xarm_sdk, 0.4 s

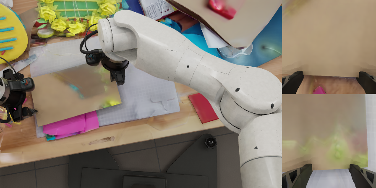R 421 85 29, -5 19 -98, 97 23 0, 50. L 330 335 35, 6 -19 -98, -96 -30 0, 70. Camera 142 -3 893, 23 1 -97, 0 -100 -1
right.set_servo_cartesian([421.5, 84.9, 29.3, -180.0, -11.2, 103.5])
right.set_gripper_position(517)
left.set_servo_cartesian([329.6, 334.9, 34.6, 179.9, -11.4, -72.8])
left.set_gripper_position(724)

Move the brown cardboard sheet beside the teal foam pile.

right.set_servo_cartesian([418.9, 89.1, 32.8, -179.7, -11.8, 103.9])
right.set_gripper_position(516)
left.set_servo_cartesian([330.3, 332.0, 36.8, 180.1, -11.9, -73.0])
left.set_gripper_position(720)
